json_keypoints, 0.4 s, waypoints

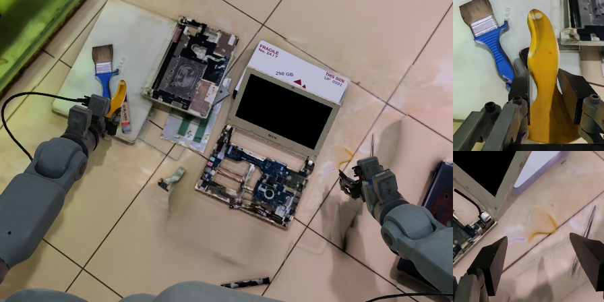R 485 -208 104, 55 30 -78, 55 -84 6, 62. L 495 397 115, 68 -4 -73, -8 -100 -2, 27. Camera 97 15 1467, 25 6 -97, 23 -97 0
{"right": {"points": [419.0, -244.8, 197.0, 462.3, -174.1, 101.1, 507.2, -242.6, 106.0]}, "left": {"points": [413.6, 401.6, 203.4, 493.1, 373.3, 114.9, 496.8, 419.9, 115.7]}}

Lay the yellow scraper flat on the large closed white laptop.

{"right": {"points": [429.0, -281.0, 169.1, 499.1, -226.2, 78.7, 515.5, -306.1, 79.9]}, "left": {"points": [450.7, 469.8, 173.0, 534.4, 478.7, 85.9, 525.0, 509.2, 85.8]}}
